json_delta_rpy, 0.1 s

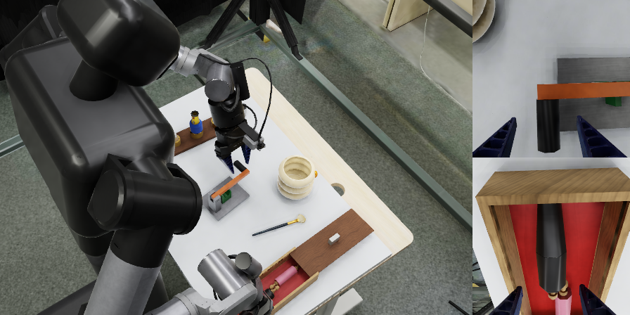R 180 -285 64, 28 2 -96, -7 100 0, 48. L 357 60 72, -4 -45 -89, -99 -13 10, 54. Camera -134 -641 1369, 32 47 -83, 83 -56 0

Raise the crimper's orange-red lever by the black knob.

{"right": {"grip": 0.46}, "left": {"grip": 0.53}}
